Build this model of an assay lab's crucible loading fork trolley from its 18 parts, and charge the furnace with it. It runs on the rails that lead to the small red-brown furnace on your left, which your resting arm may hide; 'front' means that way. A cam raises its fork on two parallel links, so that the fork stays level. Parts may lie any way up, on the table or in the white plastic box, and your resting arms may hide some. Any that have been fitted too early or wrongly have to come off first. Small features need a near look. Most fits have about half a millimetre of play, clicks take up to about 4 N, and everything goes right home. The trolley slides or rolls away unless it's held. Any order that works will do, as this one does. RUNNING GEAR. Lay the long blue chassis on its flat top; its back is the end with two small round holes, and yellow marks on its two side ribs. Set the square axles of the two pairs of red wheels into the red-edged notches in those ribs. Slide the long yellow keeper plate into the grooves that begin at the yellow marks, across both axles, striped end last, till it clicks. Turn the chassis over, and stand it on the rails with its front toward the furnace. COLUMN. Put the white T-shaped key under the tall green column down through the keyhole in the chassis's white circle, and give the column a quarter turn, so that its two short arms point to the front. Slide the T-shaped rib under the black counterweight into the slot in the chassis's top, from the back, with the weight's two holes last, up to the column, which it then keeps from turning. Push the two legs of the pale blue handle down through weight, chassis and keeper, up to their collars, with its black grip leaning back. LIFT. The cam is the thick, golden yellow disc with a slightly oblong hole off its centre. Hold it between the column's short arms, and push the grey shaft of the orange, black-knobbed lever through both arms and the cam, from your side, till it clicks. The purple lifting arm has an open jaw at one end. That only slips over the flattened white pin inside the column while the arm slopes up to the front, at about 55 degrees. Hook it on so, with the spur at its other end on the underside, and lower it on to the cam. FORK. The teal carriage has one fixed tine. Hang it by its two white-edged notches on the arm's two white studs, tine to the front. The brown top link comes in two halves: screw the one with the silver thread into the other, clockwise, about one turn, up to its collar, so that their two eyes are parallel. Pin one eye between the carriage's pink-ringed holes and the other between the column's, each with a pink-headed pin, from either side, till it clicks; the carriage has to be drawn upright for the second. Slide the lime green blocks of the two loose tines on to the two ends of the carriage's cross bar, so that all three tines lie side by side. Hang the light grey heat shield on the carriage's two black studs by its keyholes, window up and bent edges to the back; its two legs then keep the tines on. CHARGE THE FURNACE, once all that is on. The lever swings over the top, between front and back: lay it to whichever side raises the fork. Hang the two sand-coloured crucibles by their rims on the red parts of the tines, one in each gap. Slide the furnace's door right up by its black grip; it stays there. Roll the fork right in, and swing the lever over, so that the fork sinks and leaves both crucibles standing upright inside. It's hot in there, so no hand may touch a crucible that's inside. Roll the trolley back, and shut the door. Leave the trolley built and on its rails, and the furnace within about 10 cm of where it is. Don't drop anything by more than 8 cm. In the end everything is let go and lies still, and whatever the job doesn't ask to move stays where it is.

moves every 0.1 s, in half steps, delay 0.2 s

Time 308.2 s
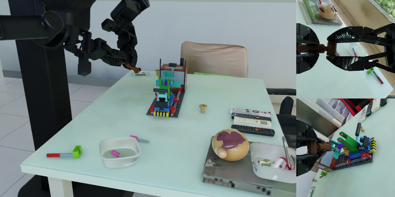C522 R474576539569550553427549549029e371518449 L480583542515563424430561537020e480519669

L497496497
L497496497
R498502501503500501516 L497496497
R498502501503500501516 L497496497
R498502501500500500514 L497496497
R499502498498500501506 L511508506
L509508507
L506506504
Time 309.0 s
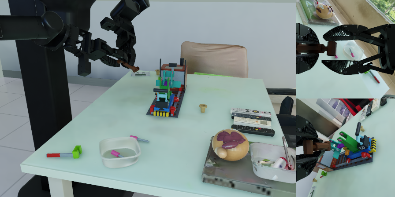C522 R473576539569550553427548549043e371518449 L479581540513562423430561537020e480519669

L505504502
L503502503
hold
hold
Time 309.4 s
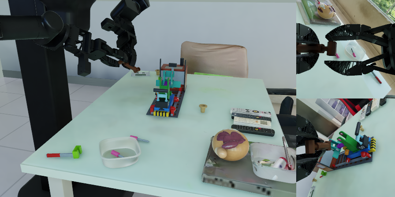C522 R473576539568550553427548549044e372516447 L480582541514562423430561537020e480519669

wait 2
R481486486
R462474470
R468496463487488499500
R482524466474478500500e529448471
R498534464471478497494e504484494 L508500503501512491490
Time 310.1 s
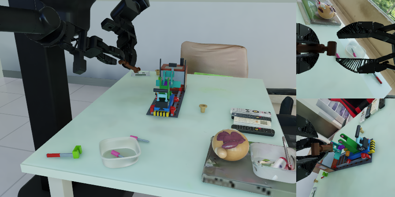C522 R469574535567551554426550546044e375507442 L480582541514563423430561537020e480518670

R504540462471480497494 L515500509500524485490
R507540465471480497495 L524508516503528481490
R510540466471480497500e506510500 L526508517503528481490
R510540466471480497500e500518504 L526506516503528481490
